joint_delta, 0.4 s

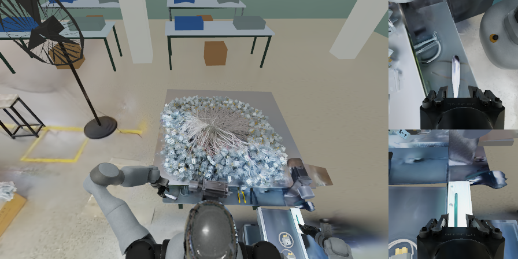R joints -151 34 86 96 62 -20 -22, 250 -647 44, 60 -3 -80, -5 -100 0, 34. L joints 138 47 -58 -96 -38 4 34, 440 222 7, 2 -25 -97, -94 32 -10, 44. Camera -129 46 1280, 69 0 -72, 2 -100 2

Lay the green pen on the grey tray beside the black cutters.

R516497487495498499503499 L509506497501501504489501
